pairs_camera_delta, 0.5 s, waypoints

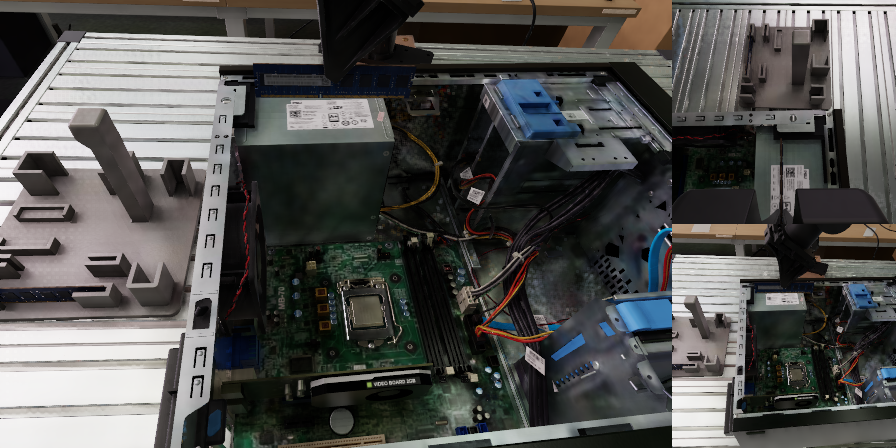R 2 -127 320, -61 55 57, -10 -77 64, 1. Camera 388, 5 -61 -79

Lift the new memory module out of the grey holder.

position x=+10 y=-4 z=+15 rotation rx=+1.3 ry=-0.4 rz=+0.5 grip=-1
